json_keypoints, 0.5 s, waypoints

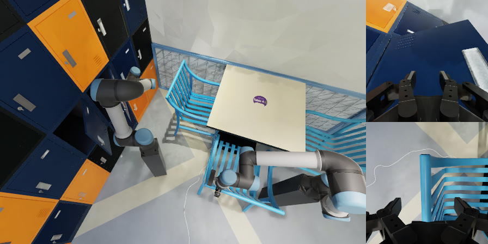R -180 52 127, 0 0 -100, 99 -10 0, 85. L 392 962 99, -20 50 -85, -93 -36 1, 40. Camera -404 227 1270, 48 12 -87, 25 -97 0
{"right": {"points": [-179.7, 51.9, 246.6, -232.2, 57.7, 126.8, -128.0, 46.9, 126.4]}, "left": {"points": [415.3, 901.9, 200.3, 363.9, 950.8, 99.0, 419.9, 972.3, 98.6]}}

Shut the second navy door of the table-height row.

{"right": {"points": [-179.9, 51.9, 246.6, -232.3, 57.7, 126.7, -127.9, 46.9, 126.5]}, "left": {"points": [391.7, 926.3, 200.1, 344.6, 978.9, 98.6, 401.9, 996.3, 98.7]}}
